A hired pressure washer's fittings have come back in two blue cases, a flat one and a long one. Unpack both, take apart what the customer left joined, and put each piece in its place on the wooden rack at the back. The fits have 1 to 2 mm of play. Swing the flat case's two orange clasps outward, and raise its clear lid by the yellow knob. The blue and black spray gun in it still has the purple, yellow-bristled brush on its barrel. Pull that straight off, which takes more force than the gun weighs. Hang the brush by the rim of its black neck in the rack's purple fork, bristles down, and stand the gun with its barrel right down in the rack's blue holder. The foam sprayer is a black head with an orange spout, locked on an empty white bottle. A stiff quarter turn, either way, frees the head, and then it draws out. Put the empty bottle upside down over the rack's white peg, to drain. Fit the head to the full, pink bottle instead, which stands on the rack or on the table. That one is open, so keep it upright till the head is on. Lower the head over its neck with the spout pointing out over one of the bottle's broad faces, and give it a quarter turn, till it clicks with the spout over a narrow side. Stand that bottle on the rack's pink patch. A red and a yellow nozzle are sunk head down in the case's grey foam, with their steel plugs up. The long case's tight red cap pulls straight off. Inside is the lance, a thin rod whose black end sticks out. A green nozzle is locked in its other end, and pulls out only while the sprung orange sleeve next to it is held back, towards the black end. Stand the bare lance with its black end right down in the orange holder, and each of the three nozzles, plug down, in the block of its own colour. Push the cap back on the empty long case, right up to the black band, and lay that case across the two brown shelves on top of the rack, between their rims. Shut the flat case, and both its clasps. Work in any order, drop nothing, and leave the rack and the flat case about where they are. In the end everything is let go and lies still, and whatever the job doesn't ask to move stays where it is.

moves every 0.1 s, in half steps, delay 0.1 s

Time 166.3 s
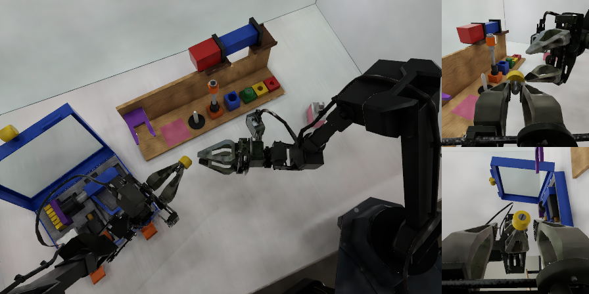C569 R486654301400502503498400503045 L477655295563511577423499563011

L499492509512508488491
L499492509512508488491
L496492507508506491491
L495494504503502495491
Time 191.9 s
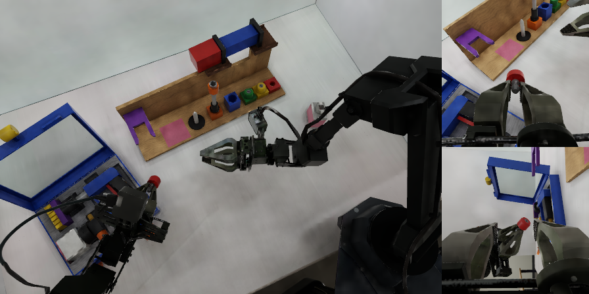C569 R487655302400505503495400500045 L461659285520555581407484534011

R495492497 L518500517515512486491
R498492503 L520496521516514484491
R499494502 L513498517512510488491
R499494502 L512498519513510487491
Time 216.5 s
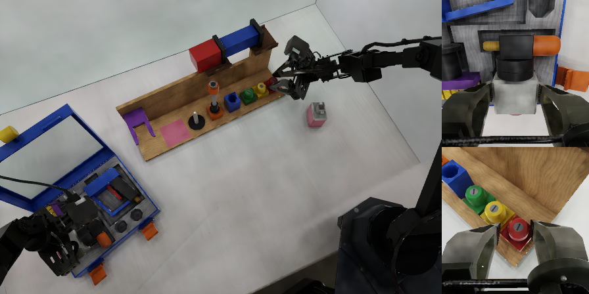C569 R537679369431567527462498408037 L412679255502600498436503577058

R498460487486514520500 L488452521507500504490
R490462482486510520517 L487462522509500505490
R484462476484508519517 L486472520509500505490
R481462473484508519509 L486478520507500504490
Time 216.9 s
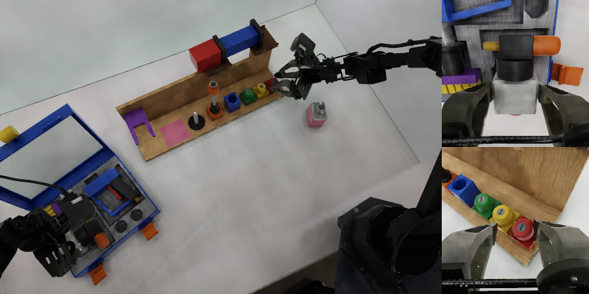C569 R537677367427563526455485412050 L412676255502600498436503577058

R485464479489506514500 L487480518507500504490
R482468475487504513500 L489478522507492504490
R481466477487504513500 L491476523507482504490
R479464476486504515500 L496480519505478503490
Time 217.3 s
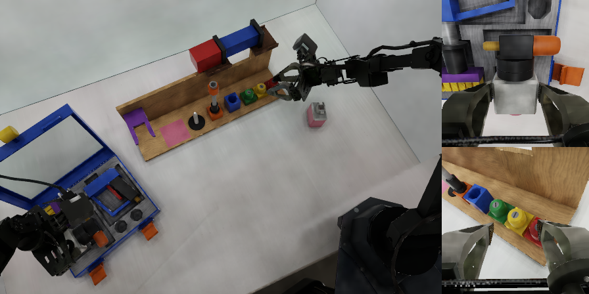C569 R534674363423560523454473416055 L412675255501600498434502575058

R479464473486504515500 L499480518503480502490
R483470481493502512500 L498482515503486502490
R482470483493502512500 L500482519505488503490
R480470479490502513500 L500482519505486503490
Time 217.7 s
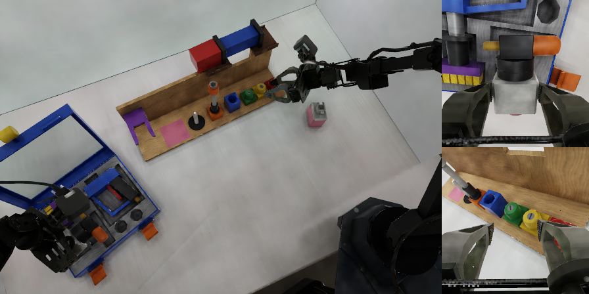C569 R532672359420556520454463419055 L412674256502600498425502566058

R478468475487502513500 L502482520505484503490
R477468472487500513500 L502482520503482502490
R479468476488502512500 L500482519503484502490
R479470476489500510500 L502482520503486502490
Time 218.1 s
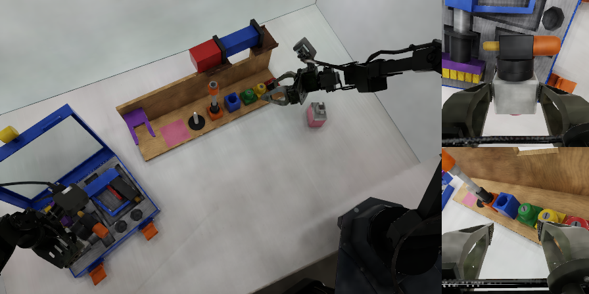C569 R529670354416552516456453423055 L413673256502600498418502557058

R478470475489500510500 L502482520505486503490
R477470472488500512500 L502480520505484503490
R477468472488500512500 L502480520505484503490
R477470472488500512500 L504480521503484502490
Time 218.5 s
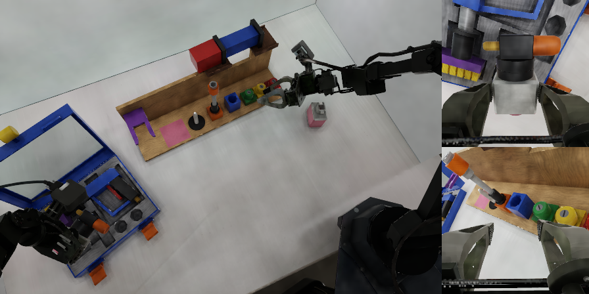C569 R526668350414549512458445428055 L414672257502600498413502549058

R482474483492500509500 L502482520505490503490
R482474483492500509500 L502482520505490503490
R483474478490500508500 L502482520505486503490
R479474473489500510500 L504484521503484502490
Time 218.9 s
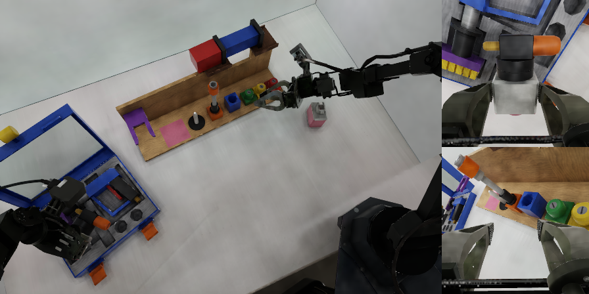C569 R523667346412546509461438432055 L415672258502600497409503541058

R475472471488498512500 L504482521503484502490
R475472471488498512500 L504482521505484503490
R483474478492498509500 L502484520505490503490
R483476478490498508500 L502482520505490503490
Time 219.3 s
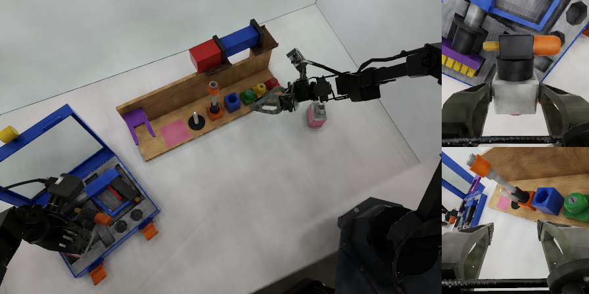C569 R520665342410542505464430438055 L417671259502600497405503531058

R481474477490498508500 L504482521503488502490
R477474472489498510500 L506482522503486502490
R475472471489498510500 L506482522505484503490
R477474472488498509500 L506482522505484503490
